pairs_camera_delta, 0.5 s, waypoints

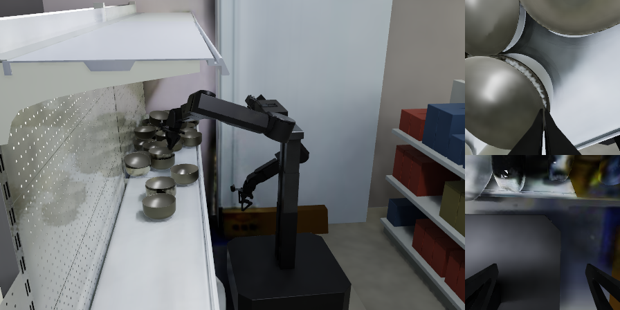R 55 300 2555, -34 90 28, -13 -35 93, 99. L -314 -38 2163, -23 95 23, 60 -4 80, 1. Base. Camera 795, 0 -94 -34

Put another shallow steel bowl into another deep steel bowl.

R: position x=+0 y=+0 z=+0 rotation rx=+0.3 ry=+0.0 rz=+0.2 | L: position x=+1 y=+7 z=+1 rotation rx=-0.1 ry=-0.2 rz=-0.1 grip=-1 | base forward=+0 left=+0 turn_left=+0.0
